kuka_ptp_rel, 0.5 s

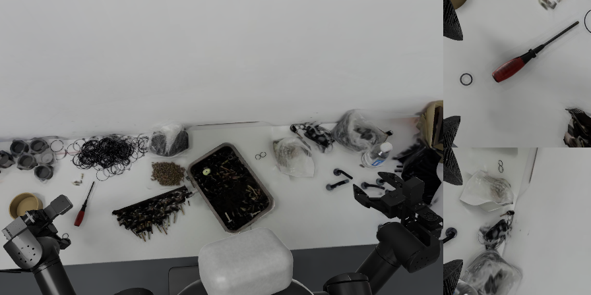R joints 3 -6 -48 -129 32 47 93, 374 -450 223, 76 30 -58, 36 -93 -1, 92. L joints 8 33 35 -94 -53 12 -96, 297 587 73, 10 -4 -99, -80 -59 -6, 92. Camera 78 37 1341, 36 -2 -93, -7 -100 0

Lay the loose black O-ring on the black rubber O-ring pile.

L: PTP_REL {A1 -0.52, A2 1.02, A3 -0.79, A4 2.52, A5 -2.80, A6 -3.12, A7 -1.24}
